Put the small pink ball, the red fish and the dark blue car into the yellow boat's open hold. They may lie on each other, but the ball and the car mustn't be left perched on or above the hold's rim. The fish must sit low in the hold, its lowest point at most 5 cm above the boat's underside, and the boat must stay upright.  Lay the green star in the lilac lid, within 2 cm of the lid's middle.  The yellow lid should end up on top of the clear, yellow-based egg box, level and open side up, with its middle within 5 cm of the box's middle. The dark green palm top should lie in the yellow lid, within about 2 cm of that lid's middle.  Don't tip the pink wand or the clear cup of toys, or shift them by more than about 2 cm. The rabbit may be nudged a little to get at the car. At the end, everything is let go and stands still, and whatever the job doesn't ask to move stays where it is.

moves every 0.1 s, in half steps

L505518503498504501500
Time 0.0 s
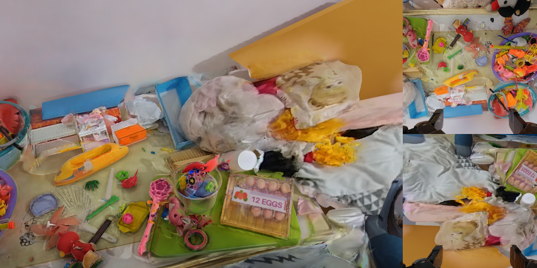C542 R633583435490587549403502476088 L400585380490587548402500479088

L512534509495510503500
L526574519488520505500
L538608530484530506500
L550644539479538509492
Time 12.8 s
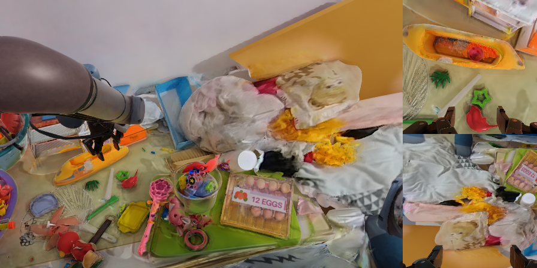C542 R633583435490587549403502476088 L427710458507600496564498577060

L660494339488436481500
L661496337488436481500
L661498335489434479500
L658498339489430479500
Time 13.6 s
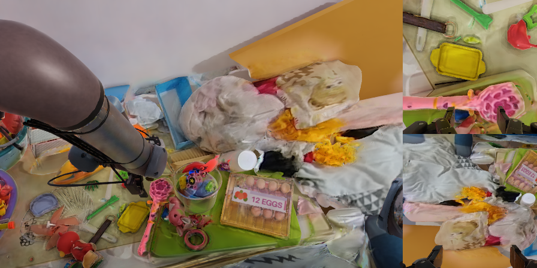C542 R633583435490587549403502476088 L463709422525597496517499599060

L566498430497482495500
L547498452499490496500
L530498468499492498500
L519498480
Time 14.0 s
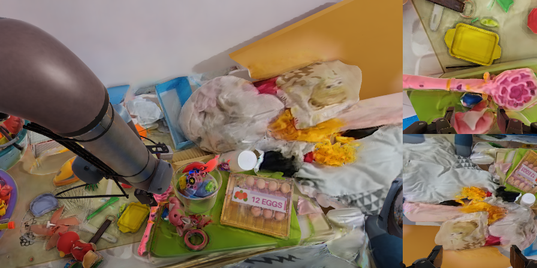C542 R633583435490587549403502476088 L469709415527596497511500599060

L511498488
L508498494
L505500497
hold
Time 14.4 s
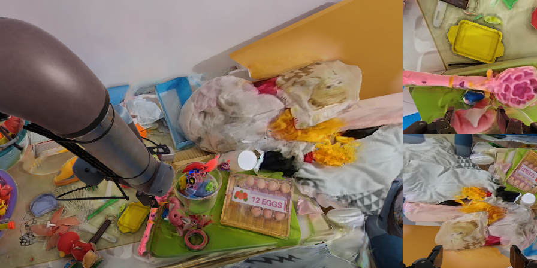C542 R633583435490587549403502476088 L470709414527596497510500600060

hold
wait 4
L504518499500494500500
L513534497500488500500
L522562495500484500500
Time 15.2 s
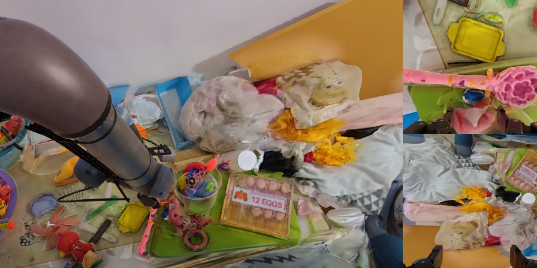C542 R633583435490587549403502476088 L471710414528596498507500600060

L528584494500484500500
L528594494500488500500
L528598496500492500500
L523586497
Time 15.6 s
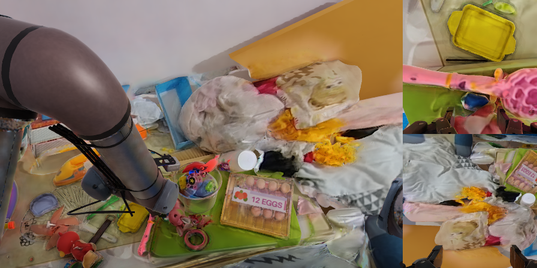C542 R633583435490587549403502476088 L475721413528596499502500600060

L519570498
L514552501
L510538500
L506524501
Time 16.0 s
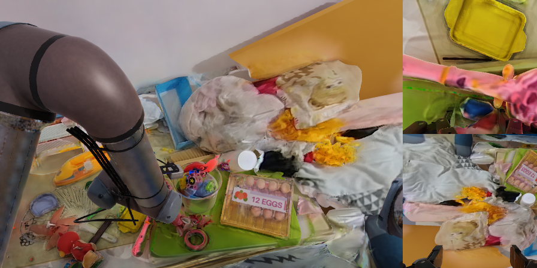C542 R633583435490587549403502476088 L477728413528596499501500600060

L504514501
L501508502500500502460
L500504502500500502460
L500500502500500500460
